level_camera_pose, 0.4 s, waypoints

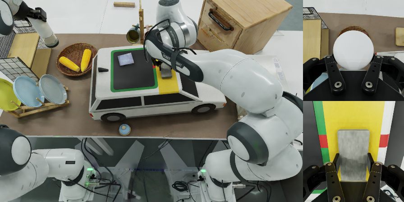R 58 721 577, 2 100 -1, 99 -2 10, 52. L -508 530 695, -2 82 57, 100 0 4, 62. Camera 979, -1 88 48, 100 2 0
R514680394502600499599498510052 L373632424498582557600500504062

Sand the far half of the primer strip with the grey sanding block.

R516683378501600499600499510012 L373632424498582557600500504022
